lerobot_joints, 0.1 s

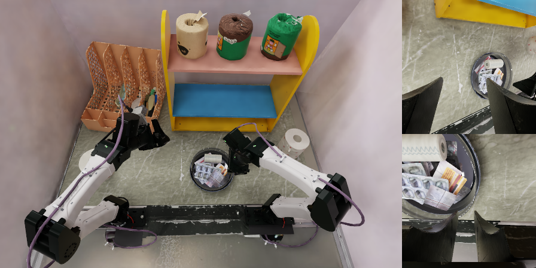R joints 41 71 51 -55 5 47, 162 -151 96, 26 9 -96, -10 -99 -12, 25. L joints -24 56 48 -28 9 -34, 257 145 195, 67 -45 -59, -11 -85 51, 68. Camera -175 24 944, 52 -5 -85, -2 -100 4
{"right_j1.pos": 40.9, "right_j2.pos": 71.2, "right_j3.pos": 50.8, "right_j4.pos": -55.3, "right_j5.pos": 5.2, "right_j6.pos": 46.7, "right_grip.pos": 27, "left_j1.pos": -24.0, "left_j2.pos": 56.2, "left_j3.pos": 47.8, "left_j4.pos": -28.3, "left_j5.pos": 8.5, "left_j6.pos": -33.5, "left_grip.pos": 76}

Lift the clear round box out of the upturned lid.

{"right_j1.pos": 41.5, "right_j2.pos": 70.5, "right_j3.pos": 51.3, "right_j4.pos": -57.1, "right_j5.pos": 9.0, "right_j6.pos": 50.5, "right_grip.pos": 26, "left_j1.pos": -24.0, "left_j2.pos": 56.2, "left_j3.pos": 47.8, "left_j4.pos": -28.3, "left_j5.pos": 8.5, "left_j6.pos": -33.5, "left_grip.pos": 75}
